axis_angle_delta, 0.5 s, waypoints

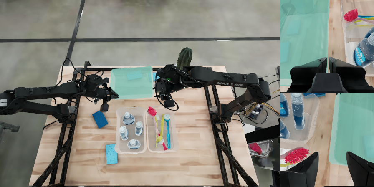R 73 -59 239, 10 60 -79, 96 17 24, 33. L 89 147 158, 11 -77 -63, -99 -6 -10, 2. Camera -255 13 928, 42 1 -91, 0 -100 -1

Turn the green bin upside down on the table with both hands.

right position: 1.6 3.4 -3.2; rotation: -0.13 0.59 -0.80 12.8; gripper: 3.2
left position: 0.0 -0.1 0.2; rotation: -0.86 -0.46 -0.21 0.5; gripper: 0.0
